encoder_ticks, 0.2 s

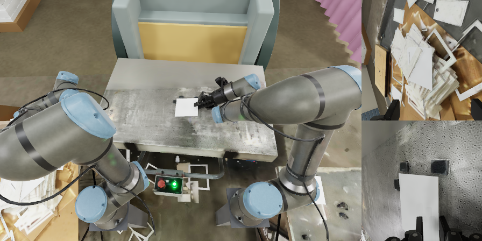R joints -76 -113 -127 -10 138 30, 486 -110 89, 5 77 -64, -11 -63 -77, 23. L joints -55 -93 -123 -73 138 -24, 271 574 167, -59 49 -64, 49 -41 -76, 88. Camera -105 -29 972, 50 1 -87, -2 -100 -2
1184,758,605,1931,3623,2391,23,1428,987,654,1215,3618,1778,88

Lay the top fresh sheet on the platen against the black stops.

1164,766,602,1904,3629,2362,23,1428,987,654,1215,3618,1778,88
